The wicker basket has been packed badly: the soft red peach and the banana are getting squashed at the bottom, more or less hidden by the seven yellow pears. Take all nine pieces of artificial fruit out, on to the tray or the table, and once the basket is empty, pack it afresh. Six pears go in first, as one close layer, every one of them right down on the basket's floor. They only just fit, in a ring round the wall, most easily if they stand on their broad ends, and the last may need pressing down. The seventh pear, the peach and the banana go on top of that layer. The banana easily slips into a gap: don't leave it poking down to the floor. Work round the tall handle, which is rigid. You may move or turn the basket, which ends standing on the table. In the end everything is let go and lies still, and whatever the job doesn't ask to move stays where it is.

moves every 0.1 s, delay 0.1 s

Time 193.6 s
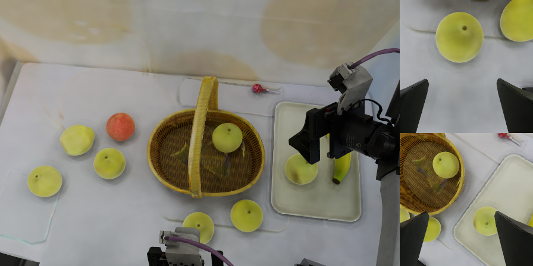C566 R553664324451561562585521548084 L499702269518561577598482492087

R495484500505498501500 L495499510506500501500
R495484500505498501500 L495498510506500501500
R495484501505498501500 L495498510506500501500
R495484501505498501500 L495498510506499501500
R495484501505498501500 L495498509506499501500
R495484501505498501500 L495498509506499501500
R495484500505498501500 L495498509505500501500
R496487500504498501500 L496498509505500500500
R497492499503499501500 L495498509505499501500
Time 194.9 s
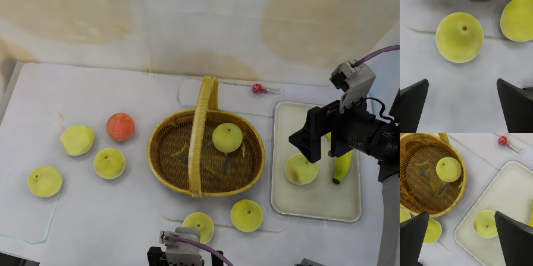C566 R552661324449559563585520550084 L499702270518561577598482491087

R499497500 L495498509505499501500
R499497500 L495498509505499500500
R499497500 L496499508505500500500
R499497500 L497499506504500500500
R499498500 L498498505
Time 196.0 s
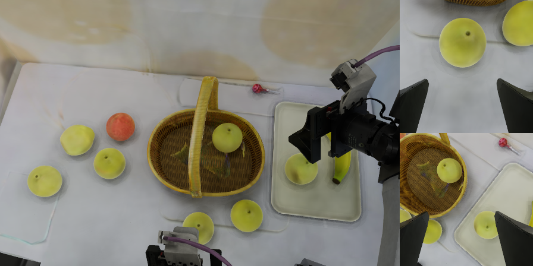C566 R552660324449558564584519550084 L499703272518559579598480493087

L500513523502501502500
L498513523503502505500
L496510518503503506500
L495510514502503506500
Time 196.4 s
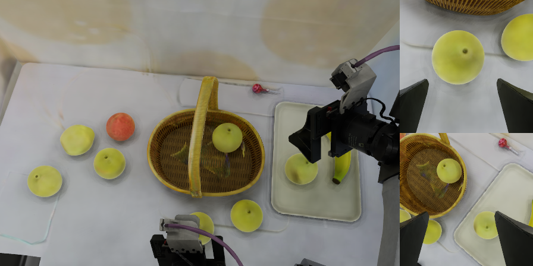C566 R552660324449558564584519550084 L501707279518557580598479494087

L496510513501503505500
L497509512501503505500
L497508509500503505500
L497507506500503505500
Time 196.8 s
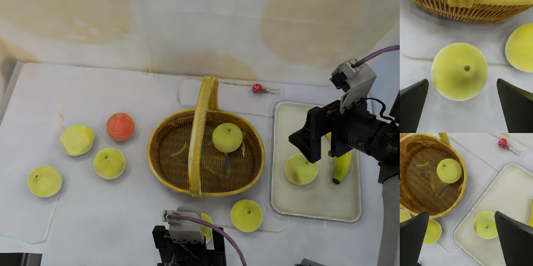C566 R552660324449558564584519550084 L501709283518557580598480493087

L497508505500502504500
L497509506500502503500
L497510506500501503500
L496510505499502504500
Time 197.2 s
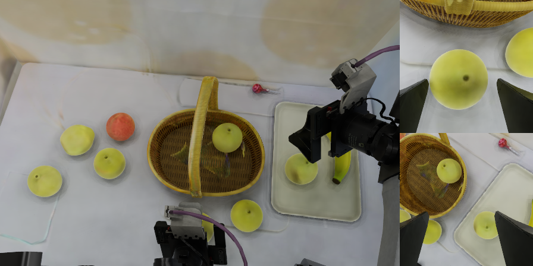C566 R552660324449558564584519550084 L501710285518556581598480492087

L497508503499502504500
L496507501499502504500
L497506499499501504469
L497506499499501503469
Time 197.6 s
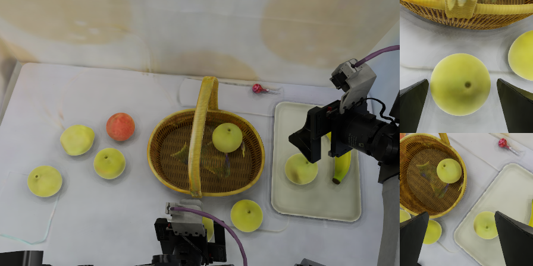C566 R552660324449558564584519550084 L501711286518557580598481492073

L497505499500501502482
L498504499500501502488
L497504499500501502488
L498504499500501502489
L497504500
L498504499
L498504499
L498504499
L498504499
L498504499
L498504500
L498504500
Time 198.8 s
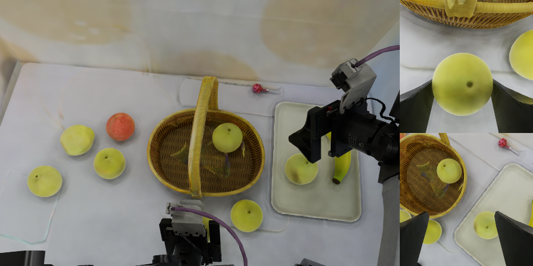C566 R552660324449558564584519550084 L501711286518557580598482491067

L497503500
L497503499
L498503499
L498503500
L498503500
L498503499
L498503499
L498503500
L498503500
L498503499
L498503499
L498502500
L498502500
L498502499
L498502499
L498502500
L498502500
L491492500497501503490
L484481500495502506490
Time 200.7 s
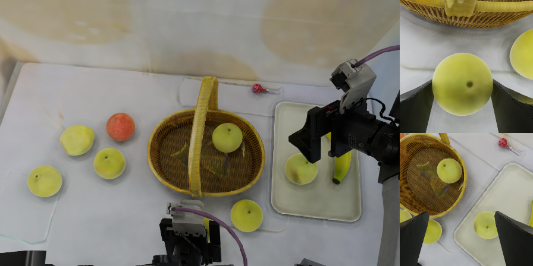C566 R552660324449558564584519550084 L501711286517557580598483491067

L475461502490504507490
L476446504487505506490
L481437511486505502490
L479440516486505502490
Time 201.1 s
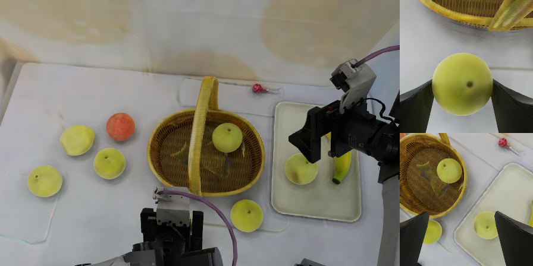C566 R552660324449558564584519550084 L487698288508568573600495493067

L481456523490507501490
L487467527494510498490
L490474529496512498490
L497479519498512498490
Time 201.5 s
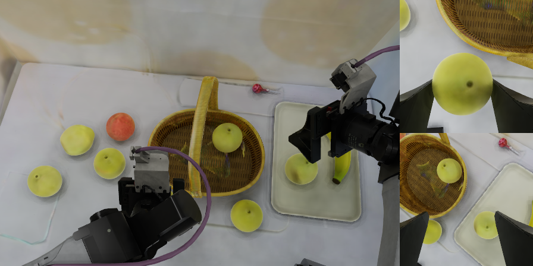C566 R552660324449558564584519550084 L478689298506575566600496495067

L503481523501513496490
L507482531504512493490
L505482540505511492490
L505487528503511495490
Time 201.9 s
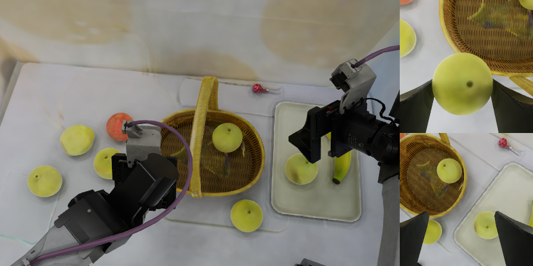C566 R552660324449558564584519550084 L477686309514573567599491489067

L511492527503512495490
L519492532505512493490
L521494537506511492490
L517496526503510494490
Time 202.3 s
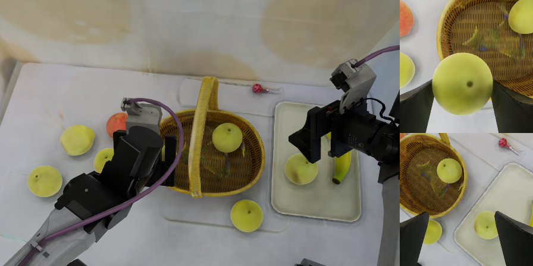C566 R552660324449558564584519550084 L480686320522568569597487481067

L520498525504510494490
L526498529505509493490
L529500532506509493490
L522500522504507495490
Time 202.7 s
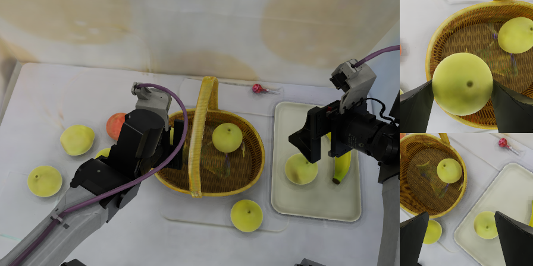C566 R552660324449558564584519550084 L486689330530564571595484474067

L522498522504506494490
L523496523505506494490
L523498523505505494490
L518494517504504495490
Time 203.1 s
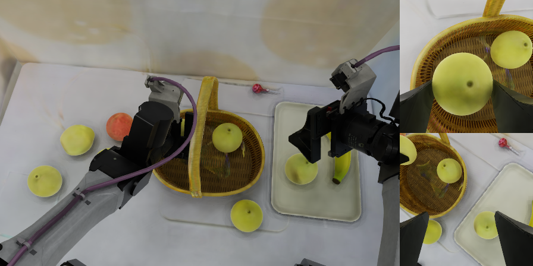C566 R552660324449558564584519550084 L492694337535561571593481469067

L516493515504504495490
L516493514504504495490
L515494513504504496490
L513493511503503496490
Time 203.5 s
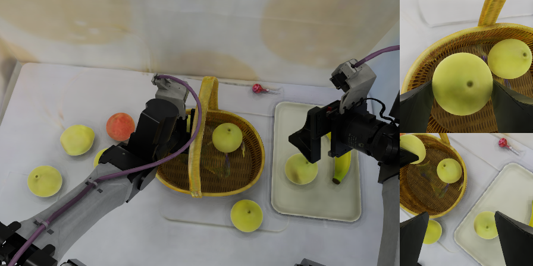C566 R552660324449558564584519550084 L494696340537559571593480468067

L510493509503503496490
L509494507503502496490
L508496506502502497490
L506500504501502498490
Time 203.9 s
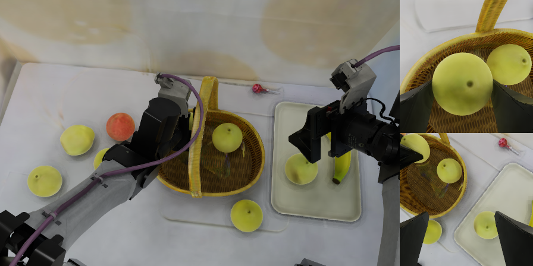C566 R552660324449558564584519550084 L496696341539557572592480467067

L506503503
L505500502501502498490
L504500501
L503499500
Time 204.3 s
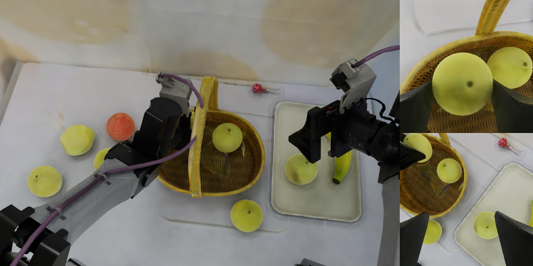C566 R552660324449558564584519550084 L496697342539557573592480467067

L503499500
L503499500
L503499500
L503499500
L503499500
L503499499
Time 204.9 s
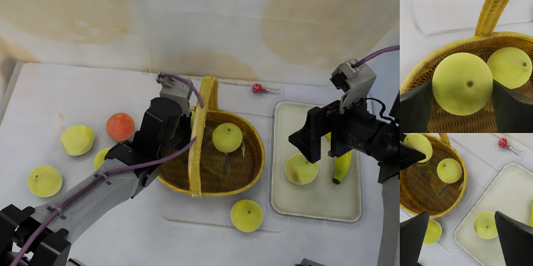C566 R552660324449558564584519550084 L497697342540556572592479466067

hold
hold
hold
hold
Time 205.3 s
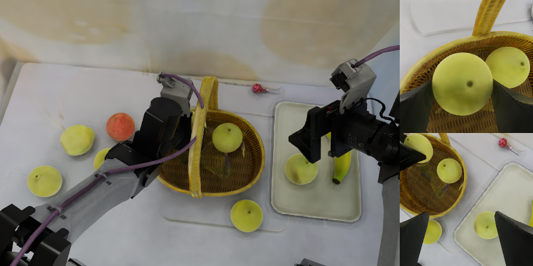C566 R552660324449558564584519550084 L497697342541556572591478465067

L500507502
L500515504
L500522503
L499522502
L499514501
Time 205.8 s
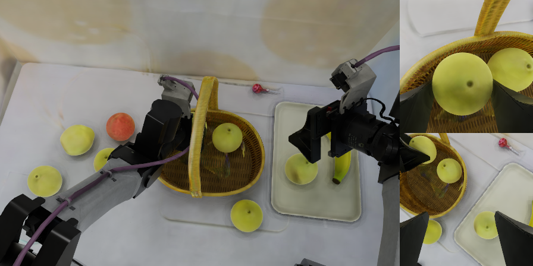C566 R552660324449558564584519550084 L498703343541556572591478465067

L499510502
L499508503
L499509503
L498507502
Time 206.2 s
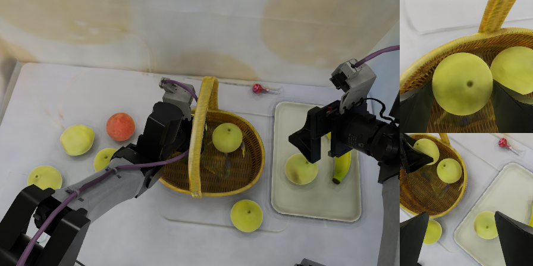C566 R552660324449558564584519550084 L498705344541556572591478465067

L499506503
L499506504
L499508504
L499506503
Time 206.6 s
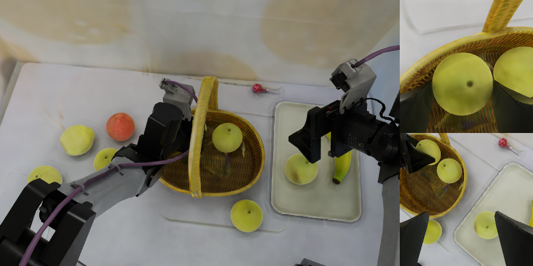C566 R552660324449558564584519550084 L498708345541556572591478465067

L498504502
L498502501
L498501501
L498501501
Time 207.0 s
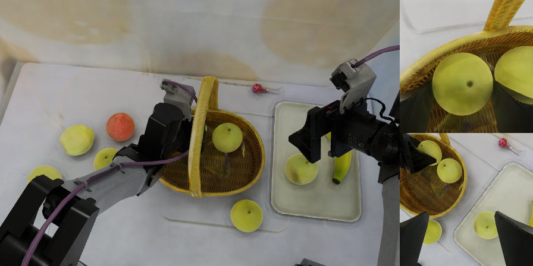C566 R552660324449558564584519550084 L498708345541556572591478465067

L498500501
L498500501
L498500501
L498500501
L498500501
L498500501
hold
R497505495496500498500 L499500501500500500514
R494510490492500497500 L499500501500500500510
R491519482485501495500 L495494494500500500506
R488525477481502494500 L492488486
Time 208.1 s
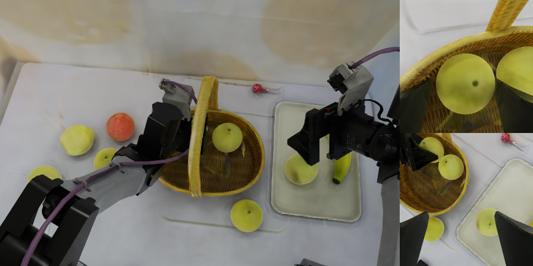C566 R550663321449562559584522549084 L497708345541556572591478465077

R489526476480503492500 L486477478
R491527476480503492500 L484464477
R495522480483504492500 L486463483504500498500
R496520482484504492500 L484463485504501499500
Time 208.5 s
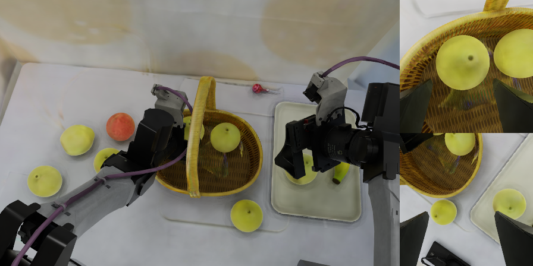C566 R545670313452576545585527545084 L492701338540557572591478466077

R495520482484503493500 L482466484
R494521480483503493500 L480462483502503499500
R497517486487503494500 L489469489503503498500
R497516486486503494500 L490466492503504498508
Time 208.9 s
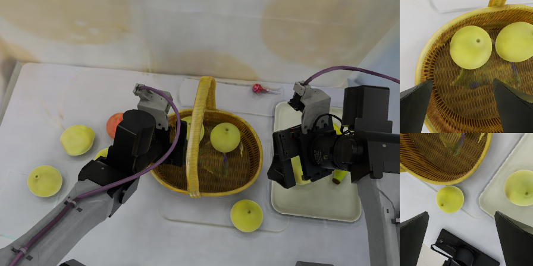C566 R543674308457583534587529540084 L485693333540557572592479466077

R496517484485502493500 L487464491502505499508
R494520481482502493500 L483451493504505499505
R497516486487502494500 L493450500508505497500
R497516486487502494500 L491451501508506497500
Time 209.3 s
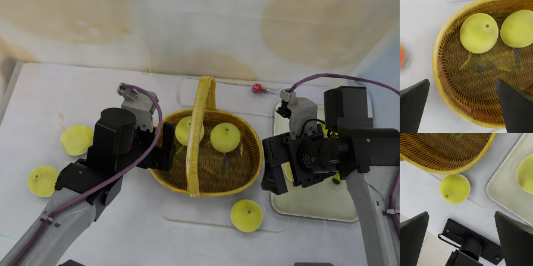C566 R540679303460589522589531535084 L478686329540560569592480465084

R495517483486502493500 L484457497504506499500
R493520480483501493500 L478453495504506499500
R497515485487502494500 L490456499507507498500
R497514487489502494500 L488457499507509498500
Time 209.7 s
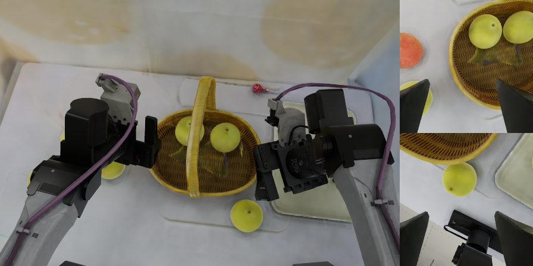C566 R538683298464593511590532530084 L470679328540561568591480464084

R496515487489501494500 L482462495504510499500
R495516485488501494500 L478461496505510500500
R498513488490501494500 L490465499507510499500
R499513491492501495500 L494468498507511499500
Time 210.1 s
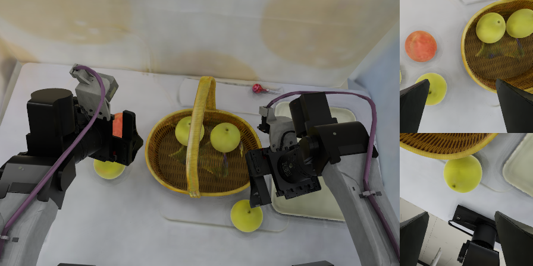C566 R536686295466594503591532527084 L461672327542562566590480461084

R499514492494500495500 L494472495505510499500
R498515493494500496500 L493473497506508499500
R498513496496500496500 L496474498506508498500
R499511497497500496500 L498477498505507498500
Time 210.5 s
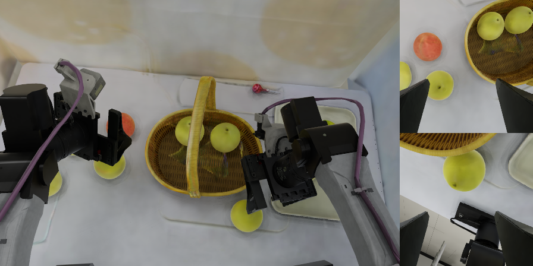C566 R534690293468595498592532524084 L457667325546561564587480456084

R500510497497499496500 L499478498505506499500
R500511498498499496500 L500479498504506499500
R500512499498499496500 L500479498504505499500
R499512498498499497500 L500480498504505499500
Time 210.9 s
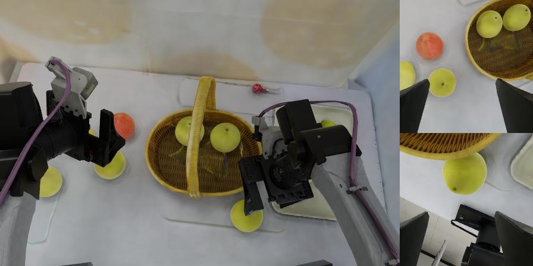C566 R533693293468595498592532524084 L455665324548561563586480453084

R500511498498499497500 L500481498504505499500
R500508498498499497500 L502483499504504499500
R501506499499499497500 L503484500504503499500
R501505499499499497500 L504485499503503498500
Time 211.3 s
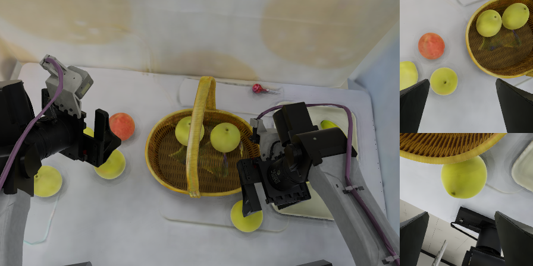C566 R533694292468595497592532523084 L454664324549561562585481452084

R501504499499499497500 L504486500503502498500
R501504499499499497500 L504486500503502499500
R502504499499499497500 L504487500503502499500
R502504499499499497500 L504487500503502499500
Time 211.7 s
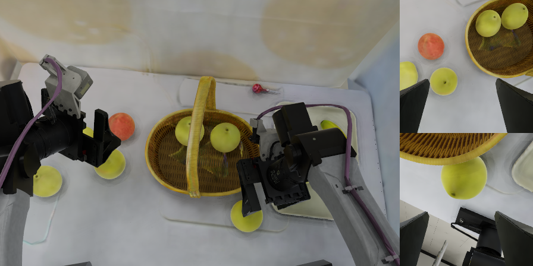C566 R533694292468595497592531523084 L454664324550561562585481451084

R502503499499499497500 L504486500503502499500
R502503499499499497500 L504487500503502499500
R502503499499499497500 L504486500503502499500
R502503499499499497500 L504487500503502499500
R502503499499499497500 L504486500503502499500
R502503499499499497500 L504487500503502499500
R501502499 L504487500503502499500
L504487500503502499500
L504487500503502499500
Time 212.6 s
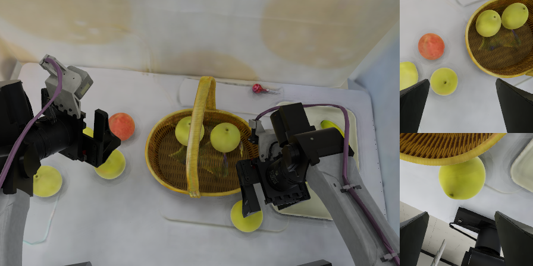C566 R533695292470595497592530524084 L454664324550561562585481451084

L504487500503502498500
L504489499502502499500
L503493499
L502494499
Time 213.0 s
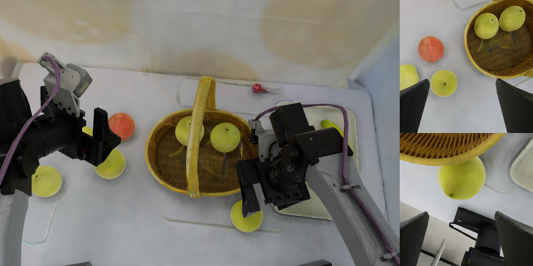C566 R533695292471596497593529524084 L455662324550559563584481450084

L502495500
L502496500
L502496499
L502496499
L502496499
R497509500 L502496499
R494517500 L502496499
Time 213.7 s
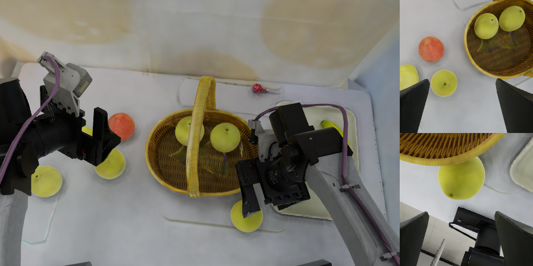C566 R533696292471596497592529524084 L455661324551559563584481450084

R492526499 L502497500
R492527499 L502498500
R494520498 L501498500
R495516498
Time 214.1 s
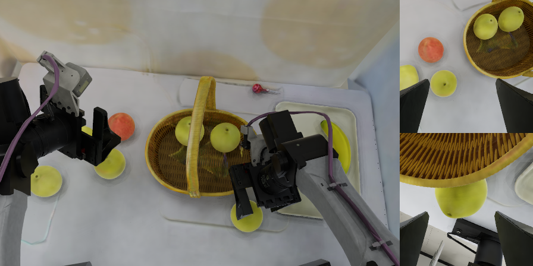C566 R531704292471596496592529525084 L455661324551559563584481449084

R496515499
R496515500
R497513499
R497509499
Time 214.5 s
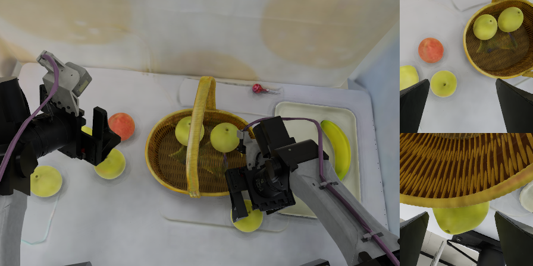C566 R529708292471596496593529524084 L455660324551559563584481449084

R498508499
R498509500
R498510500
R498509500
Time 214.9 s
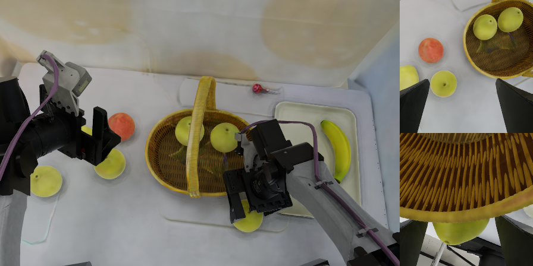C566 R528711292471596496593529524084 L455660324551559563584481449084

R499506500
R499503500
R500502500500500500471
R500501501500500500471
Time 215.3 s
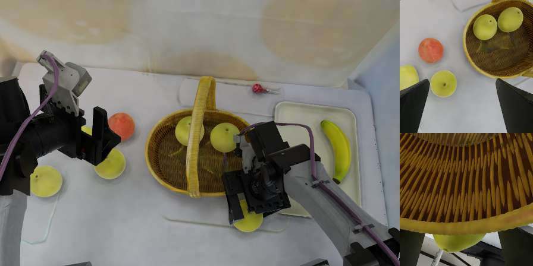C566 R528712292471596496593529524072 L455660324551559563584481449084

R500501501501500500483
R500501501501500500486
R500501501501500500487
R500501501501500500487
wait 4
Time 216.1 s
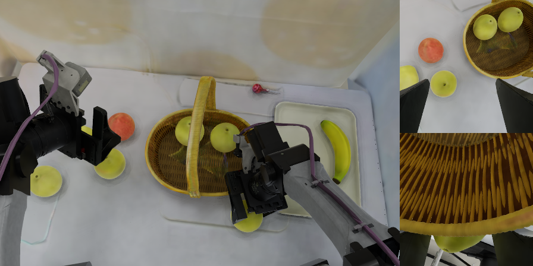C566 R528712291471596496593529524069 L455660324551559563584481449084

R501489495500501500490
R502478489500503500490
R502460487500506501490
R499447491502508502490
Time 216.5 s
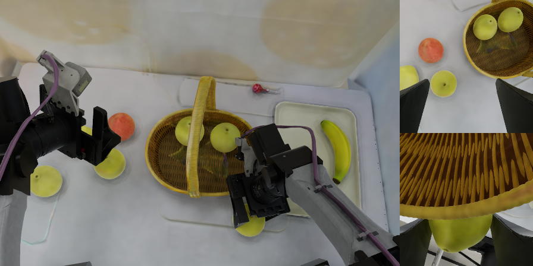C566 R530708286473596492594528521069 L455660324551559563584481449084

R490439510504510504490
R484436525505511505490
R477444537504511504490
R473453543502510503490
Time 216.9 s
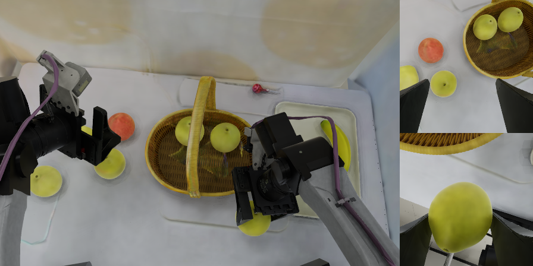C566 R527690290471596497595529512069 L455660324551559563584481449084

R473471544501509502490
R475484542500508502490
R477491540500506501490
R478499541501505501490
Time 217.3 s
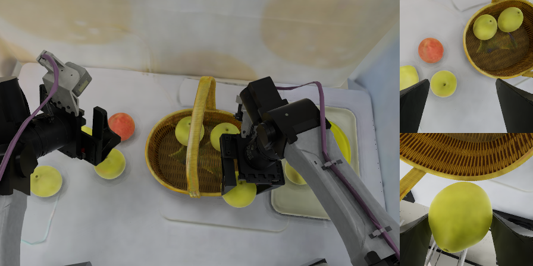C566 R518686304471596497596529504069 L455660324551559563584481449084

R479504539501504501490
R482507534501503501490
R488502524
R491503517502502502490
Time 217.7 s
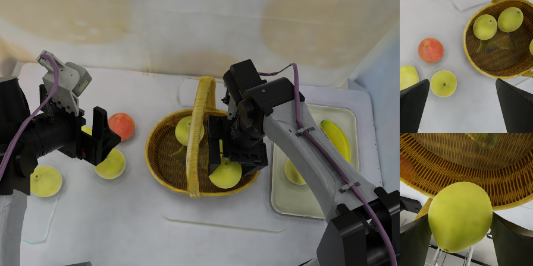C566 R514691313471596496596529501069 L455660324551559563584481449084

R493504514503501502490
R494508512
R496510508
R498509504
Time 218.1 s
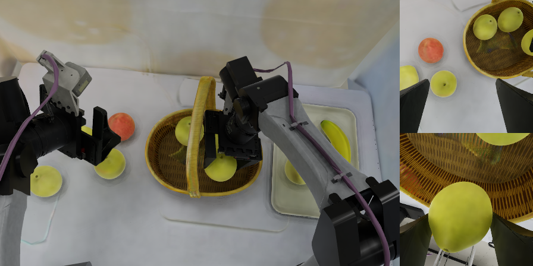C566 R512693316470595500595530502069 L455660324551559563584481449084

R500510500
R500510499
R500510498
R500510498
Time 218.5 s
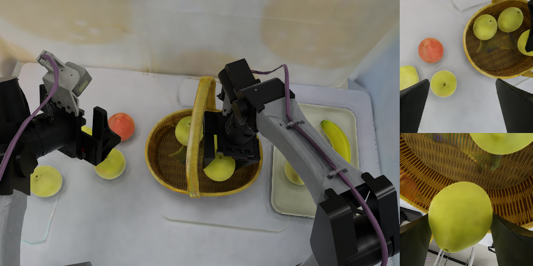C566 R512696316470595500595530502069 L455660324551559563584481449084

R500510498
R500507498
R500503499
hold
